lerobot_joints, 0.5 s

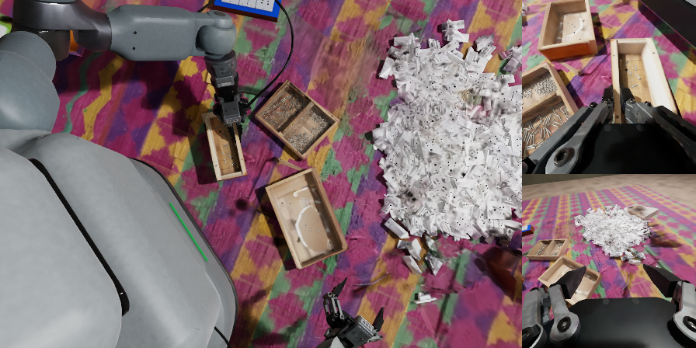R joints -121 53 45 115 30 -5 -11, 296 -333 230, 77 22 -60, 28 -96 1, 101. L joints 49 -50 16 -69 5 -25 67, 257 140 62, -27 -66 -70, -93 38 0, 10. Camera 206 -47 1233, 4 6 -100, 83 -55 0
{"right_j1.pos": -120.5, "right_j2.pos": 53.3, "right_j3.pos": 44.8, "right_j4.pos": 114.6, "right_j5.pos": 29.9, "right_j6.pos": -4.7, "right_j7.pos": -10.8, "right_grip.pos": 100, "left_j1.pos": 49.0, "left_j2.pos": -49.5, "left_j3.pos": 16.3, "left_j4.pos": -68.7, "left_j5.pos": 5.2, "left_j6.pos": -25.0, "left_j7.pos": 67.1, "left_grip.pos": 10}

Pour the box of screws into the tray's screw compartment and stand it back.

{"right_j1.pos": -120.5, "right_j2.pos": 53.3, "right_j3.pos": 44.8, "right_j4.pos": 114.6, "right_j5.pos": 29.9, "right_j6.pos": -4.7, "right_j7.pos": -10.8, "right_grip.pos": 100, "left_j1.pos": 49.4, "left_j2.pos": -48.1, "left_j3.pos": 15.9, "left_j4.pos": -72.0, "left_j5.pos": 5.3, "left_j6.pos": -23.9, "left_j7.pos": 67.0, "left_grip.pos": 0}
